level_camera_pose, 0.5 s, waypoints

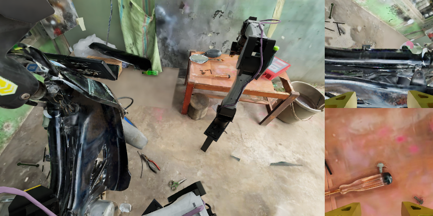R 458 584 817, 13 92 37, 95 -1 -30, 31. L -266 367 20, -71 45 53, 3 -74 67, 39. Camera 1151, 0 81 58, 100 0 0
R615646454513592537595499470031 L434592255429545553503426567039

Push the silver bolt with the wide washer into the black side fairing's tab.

R618674461501600504596501471030 L434592255428545553503426567040
